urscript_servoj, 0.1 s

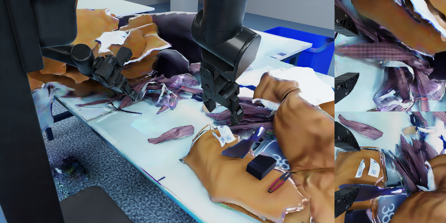R joints 1 -106 53 -124 -100 -1 -9, 297 -386 198, 44 21 -87, 10 -98 -18, 72. L joints 5 23 -50 -102 54 9 77, 298 140 59, 54 34 -77, 37 -92 -14, 74. Camera -326 -849 657, 57 65 -51, 75 -66 0
servoj([0.0210, -1.8417, 0.9182, -2.1697, -1.7446, -0.0183, -0.1649]) # right
rq_move(80) # right
servoj([0.0871, 0.4088, -0.8746, -1.7763, 0.9478, 0.1544, 1.3389]) # left
rq_move(76) # left

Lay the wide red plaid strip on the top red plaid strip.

rq_move(79) # right
servoj([0.0870, 0.4239, -0.8649, -1.7832, 0.9596, 0.1574, 1.3298]) # left
rq_move(74) # left
